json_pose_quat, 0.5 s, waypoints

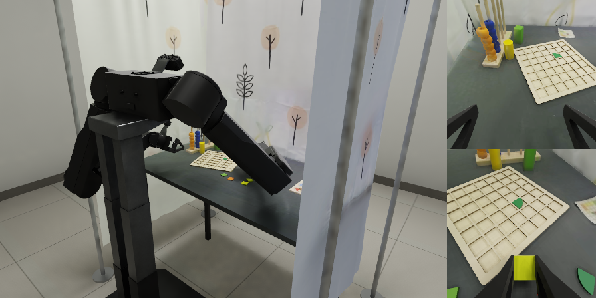R 508 23 52, 38 75 -54, 91 -41 6, 23. L 331 275 113, 89 0 -45, 0 -100 0, 99. Camera -559 -776 589, 72 60 -34, 64 -77 0
{"right": {"position": [0.508, 0.023, 0.052], "rotation": [0.238, -0.729, -0.488, -0.417], "gripper": 0.023}, "left": {"position": [0.331, 0.275, 0.113], "rotation": [0.000, 0.851, 0.000, 0.524], "gripper": 0.099}}

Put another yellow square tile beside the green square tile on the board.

{"right": {"position": [0.418, 0.100, 0.051], "rotation": [0.296, -0.642, -0.601, -0.373], "gripper": 0.017}, "left": {"position": [0.332, 0.275, 0.113], "rotation": [0.001, 0.852, 0.001, 0.524]}}
